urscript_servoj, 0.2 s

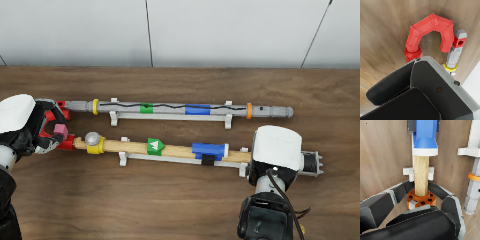R joints -20 13 0 -12 -115 11 51, 480 -142 29, 15 -2 -99, 99 -8 15, 21, tips -1 137 179, -6 175 176, -16 123 109, -30 128 112, -51 130 118. L joints -27 11 19 -8 63 5 -56, 515 246 83, 11 -53 -84, 98 -10 19, 18, tips 45 142 166, 43 178 162, 39 129 100, 54 130 101, 76 130 103. Camera 150 8 844, 46 0 -89, 1 -100 0
servoj([-0.3501, 0.2288, -0.0063, -0.2024, -2.0016, 0.1958, 0.8931]) # right
rq_move(199) # right
set_thumb([-0.001, 0.137, 0.179]) # right
set_index([-0.006, 0.175, 0.176]) # right
set_middle([-0.016, 0.123, 0.109]) # right
set_ring([-0.030, 0.128, 0.112]) # right
set_little([-0.051, 0.130, 0.118]) # right
servoj([-0.4661, 0.1970, 0.3318, -0.1456, 1.1054, 0.0934, -0.9797]) # left
rq_move(208) # left
set_thumb([0.045, 0.142, 0.166]) # left
set_index([0.043, 0.178, 0.162]) # left
set_middle([0.039, 0.129, 0.100]) # left
set_ring([0.054, 0.130, 0.101]) # left
set_little([0.076, 0.130, 0.103]) # left

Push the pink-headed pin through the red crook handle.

rq_move(255) # right
set_thumb([-0.002, 0.136, 0.179]) # right
set_index([-0.006, 0.174, 0.176]) # right
set_middle([-0.016, 0.124, 0.109]) # right
servoj([-0.4527, 0.1947, 0.3271, -0.1276, 1.1102, 0.0830, -0.9621]) # left
rq_move(255) # left
set_thumb([0.045, 0.142, 0.167]) # left
